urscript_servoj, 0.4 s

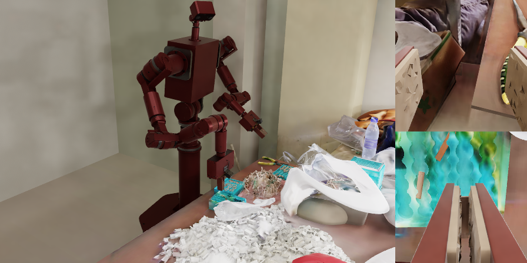R joints 137 -60 -79 -73 16 119 -14, 443 -559 101, 2 0 -100, -12 -99 0, 3. L joints 47 99 2 -90 12 101 -92, 423 59 121, 76 3 -65, 4 -100 0, 37. Base. Head -34 57. Camera 1000 -1878 863, -42 84 -34, 89 45 0
servoj([2.3873, -1.0426, -1.3702, -1.2796, 0.2877, 2.0765, -0.2414]) # right
rq_move(245) # right
servoj([0.8208, 1.7323, 0.0333, -1.5727, 0.2064, 1.7691, -1.5980]) # left
rq_move(127) # left
set_base([0.000, 0.000, 0.0000])
set_head([-0.5940, 0.9996])

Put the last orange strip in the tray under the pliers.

servoj([2.3650, -1.0555, -1.3713, -1.2416, 0.2829, 2.0217, -0.2398]) # right
rq_move(255) # right
rq_move(129) # left
set_base([0.000, 0.000, -0.0002])
set_head([-0.5926, 0.9995])
